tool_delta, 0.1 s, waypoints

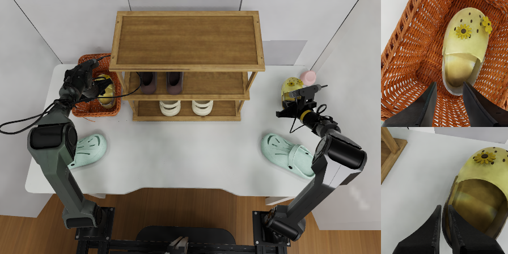R 378 945 478, -27 68 68, 95 7 30, 8. L -385 908 500, -10 96 25, 87 -4 50, 35. Camera 1021, -1 93 37, 100 1 0

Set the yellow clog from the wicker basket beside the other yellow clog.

R501499498500501501492 L505500508504498499499
